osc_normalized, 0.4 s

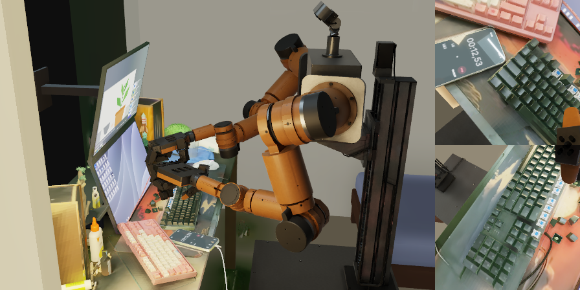R 521 58 102, -21 30 -93, -95 15 27, 57, tips -94 -73 150, -109 -132 155, -84 -149 151, -38 -90 41, -19 -109 34. L 461 181 81, 11 -16 -98, 99 5 10, 40, tips -96 76 147, -97 117 150, -73 133 147, -37 91 43, -18 109 35. Camera 83 1768 873, 13 -93 -34, -99 -14 0

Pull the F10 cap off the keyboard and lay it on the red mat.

[-0.061, 0.013, -0.101, -0.013, 0.062, -0.043, 0.26, 0.000, 0.000, 0.000, 0.000, 0.000, 0.000, 0.000, 0.000, 0.000, 0.000, 0.000, 0.000, 0.000, 0.000, 0.000, 0.000, 0.000, 0.000, 0.000, 0.000, 0.000, 0.48, 0.000, 0.000, 0.000, 0.000, 0.000, 0.000, 0.000, 0.000, 0.000, 0.000, 0.000, 0.000, 0.000, 0.000, 0.000]
